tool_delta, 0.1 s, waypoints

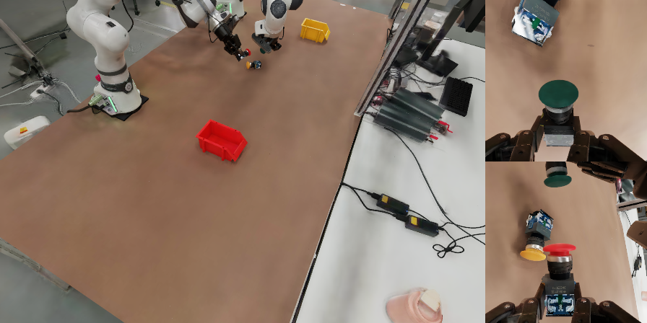R 38 780 1270, 66 57 -49, 35 -81 -47, 34. L 192 783 1384, 3 81 59, -76 -37 54, 37. Camera 865, 5 80 60, 100 -6 0

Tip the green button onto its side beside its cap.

R501500500501499500466 L519529484482492520463
